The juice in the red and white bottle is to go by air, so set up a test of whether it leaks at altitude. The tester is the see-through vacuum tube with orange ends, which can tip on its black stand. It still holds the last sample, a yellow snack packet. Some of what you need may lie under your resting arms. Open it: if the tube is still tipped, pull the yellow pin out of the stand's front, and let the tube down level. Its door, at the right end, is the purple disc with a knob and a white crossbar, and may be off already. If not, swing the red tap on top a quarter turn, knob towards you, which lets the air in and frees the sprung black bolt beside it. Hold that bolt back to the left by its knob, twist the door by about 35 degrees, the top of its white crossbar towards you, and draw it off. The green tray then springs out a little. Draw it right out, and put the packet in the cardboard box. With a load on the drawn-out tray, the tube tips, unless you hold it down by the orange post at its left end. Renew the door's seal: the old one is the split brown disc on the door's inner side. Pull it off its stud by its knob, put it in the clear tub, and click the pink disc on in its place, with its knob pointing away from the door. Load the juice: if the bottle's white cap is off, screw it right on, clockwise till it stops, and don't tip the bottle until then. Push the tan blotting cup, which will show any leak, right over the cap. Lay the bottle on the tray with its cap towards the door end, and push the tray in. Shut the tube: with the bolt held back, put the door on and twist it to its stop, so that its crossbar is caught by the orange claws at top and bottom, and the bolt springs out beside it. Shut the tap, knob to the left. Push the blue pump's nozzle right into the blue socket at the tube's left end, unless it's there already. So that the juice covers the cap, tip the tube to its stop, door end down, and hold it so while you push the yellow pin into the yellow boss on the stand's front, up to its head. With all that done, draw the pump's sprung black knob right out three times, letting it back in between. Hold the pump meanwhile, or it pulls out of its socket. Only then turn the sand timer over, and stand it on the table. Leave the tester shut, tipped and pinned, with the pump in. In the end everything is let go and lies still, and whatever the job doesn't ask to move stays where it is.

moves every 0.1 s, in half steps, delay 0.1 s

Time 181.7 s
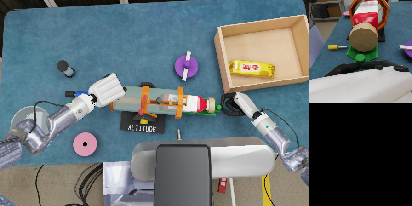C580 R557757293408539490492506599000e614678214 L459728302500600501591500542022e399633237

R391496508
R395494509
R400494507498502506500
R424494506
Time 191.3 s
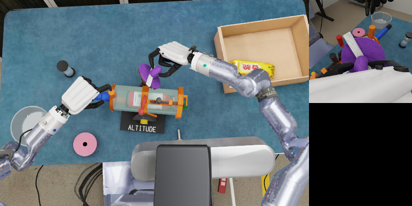C580 R497714316431553452443500582026e590672252 L456714295578563498549441564045e386656228

R479480471515512523490 L510460470497490436500
R483486471517508519490 L508466470497492438500
R485488471517508517490 L506470470497492440500
R480486463521510521490 L503478478497490450500
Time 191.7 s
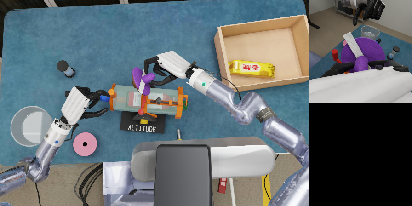C580 R491711309419545462450483585025e597669247 L458709288597523502515430569046e384673224

R478480459516516533490 L499482484498492460500
R471484436520512541490 L496484494501494478500
R468482422519512549490 L498488500502496492500
R470484424512510545490 L496488502
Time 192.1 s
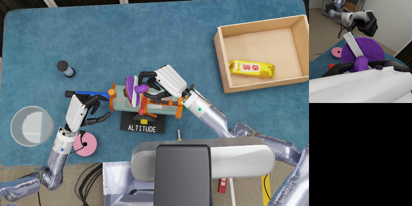C580 R486707298407528474465459584025e597674245 L459708285600501506497430572046e386684220

R475486437504508538490 L496490502
R490494467501504520490 L496490502
R498500492 L498490502
R504500506 L498490502
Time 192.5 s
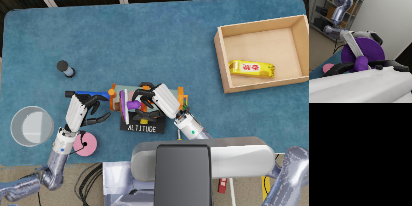C580 R481705287403508478477451584025e595693239 L459707285600500506496430572046e386684220

R504502504 L498490502
R504502504 L498490502
R504502504 L498490502
R502500504 L498492502
